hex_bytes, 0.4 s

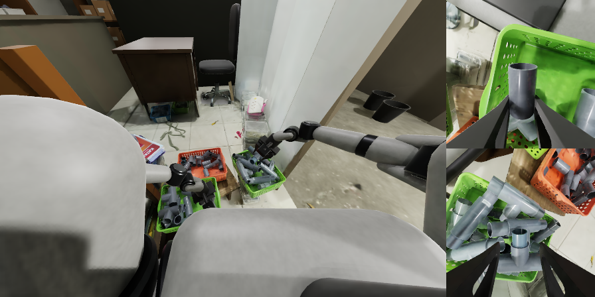R 188 490 421, -42 91 0, -68 -31 67, 50. L -58 612 233, 28 95 -10, -86 21 -46, 29. Base. Camera 700, 1 72 69, 100 -1 0

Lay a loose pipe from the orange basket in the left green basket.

8008008008008008006CF80083A8F47F78147FFFFF800800800
